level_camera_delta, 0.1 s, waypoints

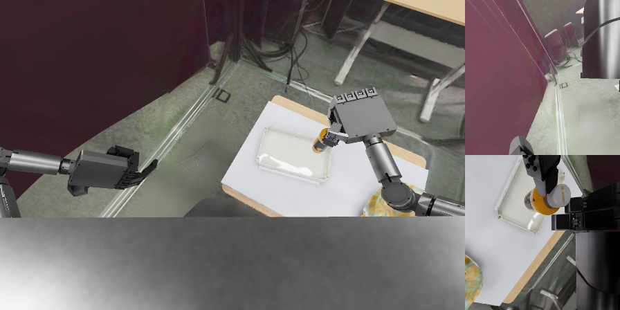R 351 661 375, 11 99 3, -61 9 -79, 20, tips -108 -53 141, -119 -87 140, -80 -88 135, -52 -80 41, -35 -101 43. L -414 694 303, -29 34 89, 96 8 28, 163, tips -105 6 160, -200 183 118, -177 207 118, -47 84 40, -29 104 39. Base. Camera 949, 0 92 40, 100 0 0

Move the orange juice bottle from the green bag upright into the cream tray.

R500515500500500500495t500501501i500500501m501501500r500500499l500500500 L501500501500501500499t500500500i500500500m500500500r500500500l500500499
